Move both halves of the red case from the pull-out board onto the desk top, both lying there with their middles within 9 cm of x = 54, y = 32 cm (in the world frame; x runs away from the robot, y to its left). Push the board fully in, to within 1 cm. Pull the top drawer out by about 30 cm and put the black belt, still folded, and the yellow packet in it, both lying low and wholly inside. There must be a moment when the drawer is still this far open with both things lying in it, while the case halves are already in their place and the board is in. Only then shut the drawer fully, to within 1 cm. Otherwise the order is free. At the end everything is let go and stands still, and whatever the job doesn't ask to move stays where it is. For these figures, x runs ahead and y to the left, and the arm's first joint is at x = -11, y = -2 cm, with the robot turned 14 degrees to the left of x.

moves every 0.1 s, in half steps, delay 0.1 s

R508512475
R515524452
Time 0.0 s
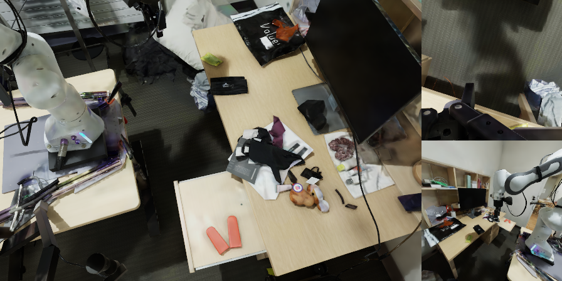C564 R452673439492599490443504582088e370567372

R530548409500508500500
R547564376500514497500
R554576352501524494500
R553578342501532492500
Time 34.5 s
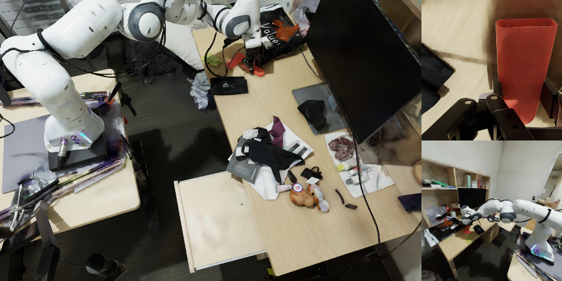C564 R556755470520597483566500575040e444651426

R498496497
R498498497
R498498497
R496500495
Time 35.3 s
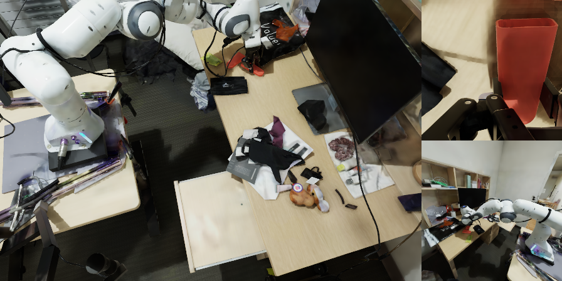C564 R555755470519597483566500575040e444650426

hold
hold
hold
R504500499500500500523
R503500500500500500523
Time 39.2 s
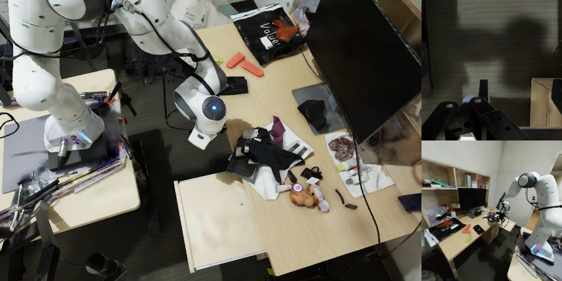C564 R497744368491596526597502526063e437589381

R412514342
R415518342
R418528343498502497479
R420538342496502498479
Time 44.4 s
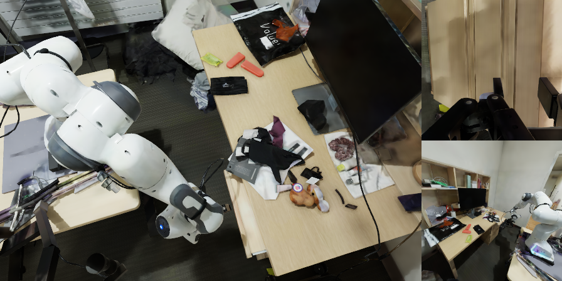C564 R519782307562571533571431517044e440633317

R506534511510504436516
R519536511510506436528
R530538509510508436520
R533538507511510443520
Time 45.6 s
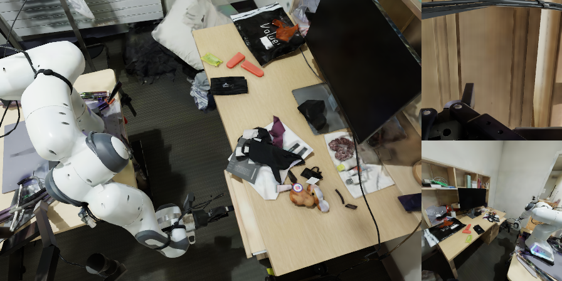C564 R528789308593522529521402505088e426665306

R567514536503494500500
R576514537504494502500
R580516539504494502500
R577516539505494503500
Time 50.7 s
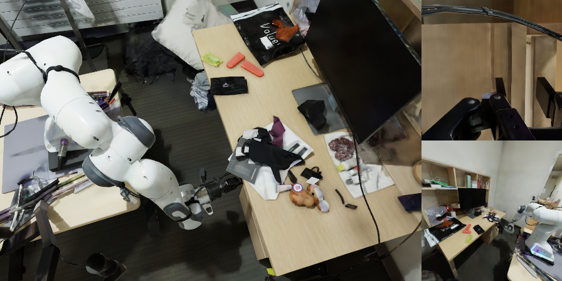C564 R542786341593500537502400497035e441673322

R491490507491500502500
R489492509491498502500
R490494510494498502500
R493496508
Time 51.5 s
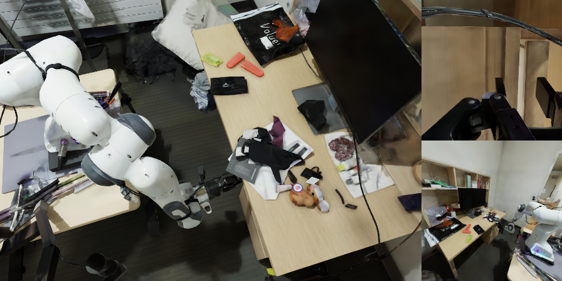C564 R540785342592502538502400500035e442669322

R502504499
R504504499
R504504499
R504504499
R504504499
R504504499
R503504520
R502504542
R500504567
R498506584
R502506580e522500528
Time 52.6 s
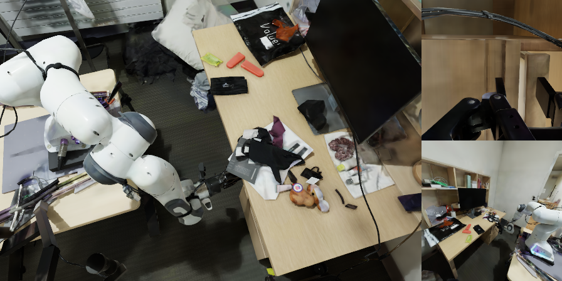C564 R541785349592502538502400500035e444669324

R508506568e524498530
R519502546
R528498529
R531496513
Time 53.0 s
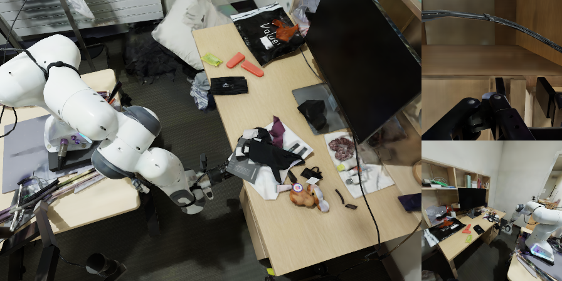C564 R543786358592503538503400500035e446670327

R534498504
R531502501e514506524
R531506503e515508529
R522510505
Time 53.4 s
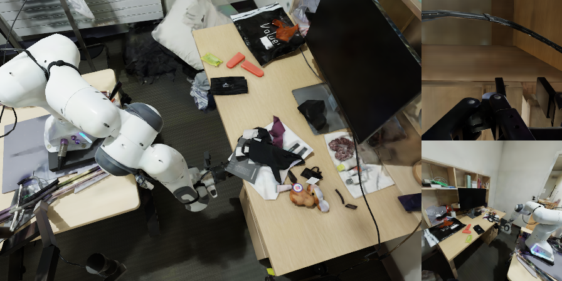C564 R547784359593501537501400501035e448670330

R514508504
R507508499
R502510493
R501510492505500503465
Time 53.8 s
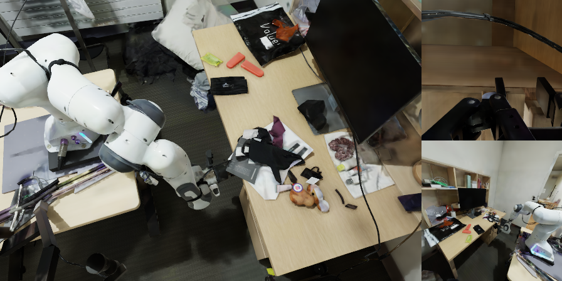C564 R549784361593502538501400502035e449670332

R501508494505500503465
R502508496504500502468
R502506499501500502478
R503502500501500502481
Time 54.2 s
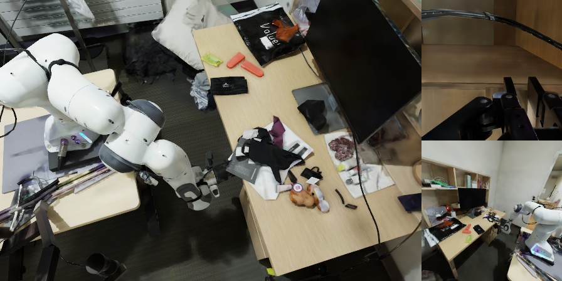C564 R549785360593502537502400501019e449670332

R503502500501500502481
R503502500501500502481
hold
hold
hold
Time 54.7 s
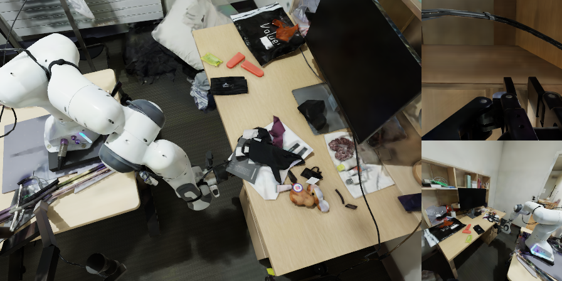C564 R549785360593502537502400500019e449670332

hold
R492502496
R481502495
R470502491
R457502488
R429502482
R406502475e492476473
R385502471e488470466
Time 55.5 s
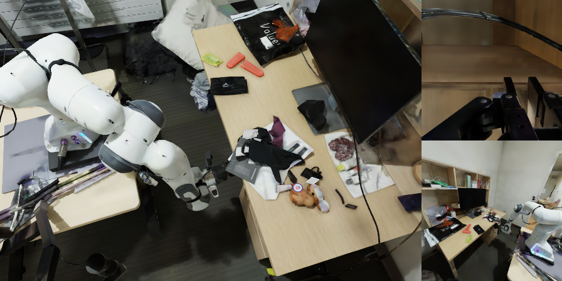C564 R546785359593501538501400499019e449670332

R375502469
R373502469
R371502467495500504490
R384502470495502504490
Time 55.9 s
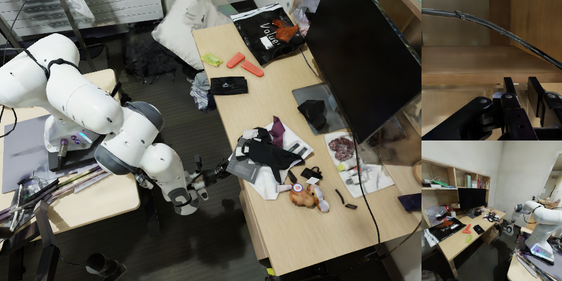C564 R535785356592500538500400498019e448668329

R396502473494502505490
R423502480494502505490
R445502485494502505490
R458502490494502505490
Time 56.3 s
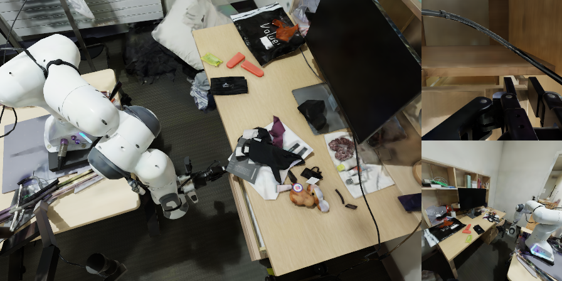C564 R525785354592499538500400497019e446667326

R465502492494502505490
R467502491494502505490
R467502491494502505490
R471502492492500503490
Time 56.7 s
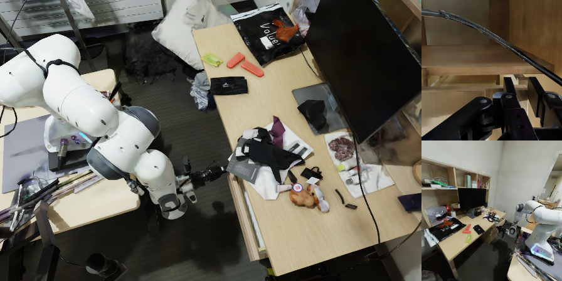C564 R524785354593500538501400498019e446666325

R474502493494500502490
R477502493494500502490
R478502495494500502490
R478502495494500502490
R478502495494500502490
R478502495494500502490
R478502495494500502490
R478502495494500502490
R478502495494500502490
R478502495494500502490
R478502495494500502490
R478502495494500502516
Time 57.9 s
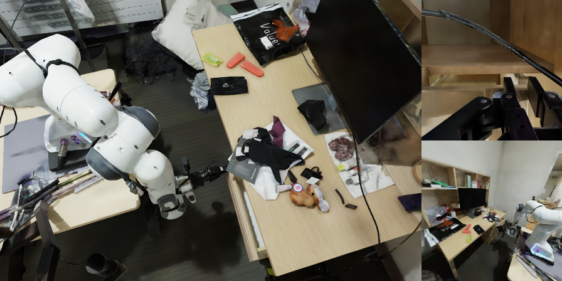C564 R523785353593500538501400498019e446666325

R478502495494500502516
R478502495494500502516
R483494498496500501509
R492488506
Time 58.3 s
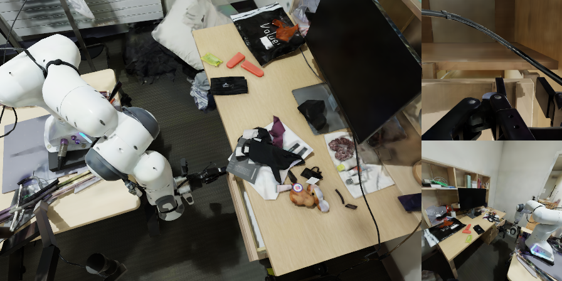C564 R520787352593503537503400499035e445666324

R502486512
R506484511
R508486507
R505492503
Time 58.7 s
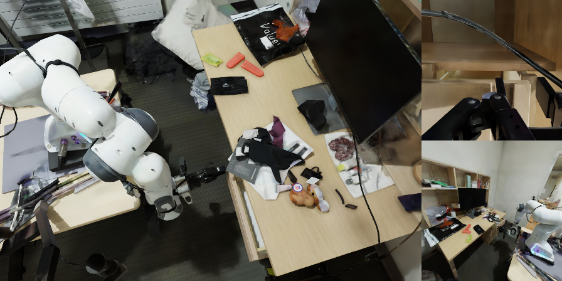C564 R520786353593502537502400500035e445665323

hold
hold
R497504500
R499504498
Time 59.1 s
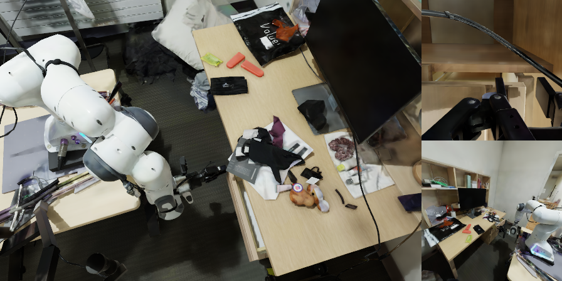C564 R520785353593503538503400500035e445664323

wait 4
R506508475500496503518
R511512453499492508518
R530520409497484518540
R550524376498478527540
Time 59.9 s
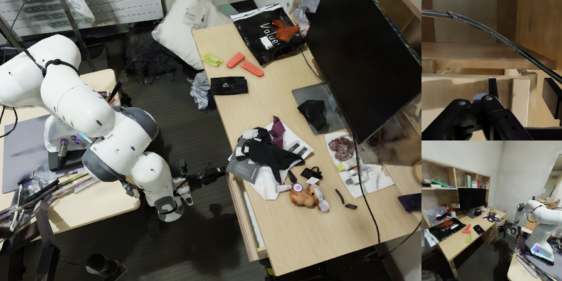C564 R520787348592506540506400503056e445663323

R558518380494486541531
R558512400490496552522
R553508432486504560513
R550504450484506564500
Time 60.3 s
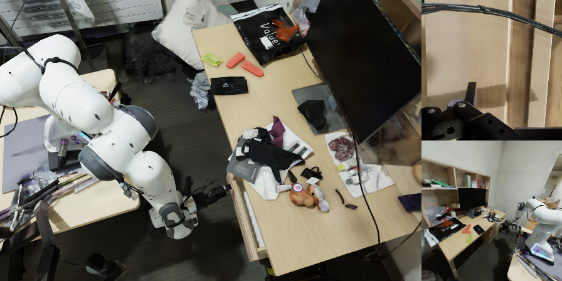C564 R526791329587525542524403508086e446658323

R547500453484512564500
R541498449484516564500
R532508454488514556500
R528522458492510547500
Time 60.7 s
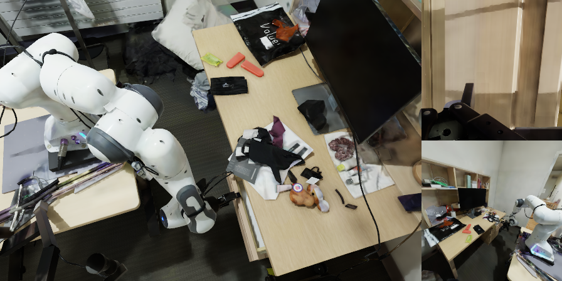C564 R532792320575556535554417517088e452648331

R509530470497504541500
R493536478500500538500
R476528486502500534500
R467522491501500533500
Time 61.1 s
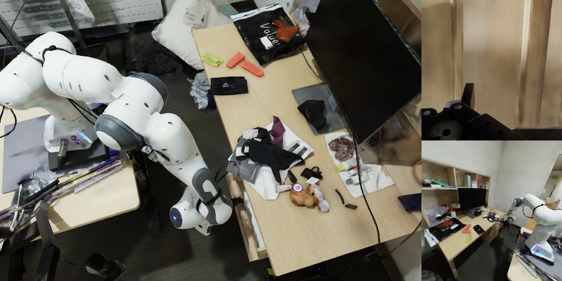C564 R532794315562572531570431520088e456645338

R431520484496502539500
R398518474492504547500
R369516467488506553500
R350514463486506557500
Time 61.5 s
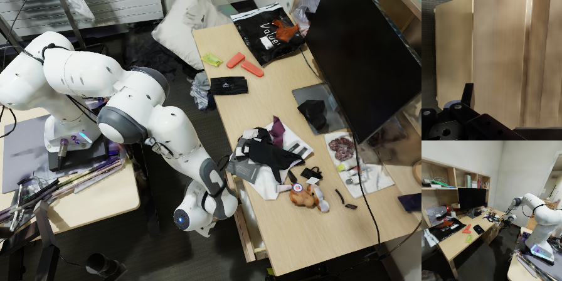C564 R526793313550580532578442522088e457642341

R343514464485508555500
R341512468485508555500
R344508471483508549500
R349506474481508543500
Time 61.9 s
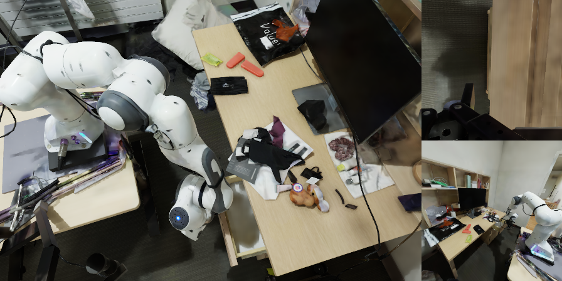C564 R507793306530592525590464525088e458637346

R361502480480508536500
R372500484482508532500
R396498491487506526500e503482523
R416496498492506519500e501484514
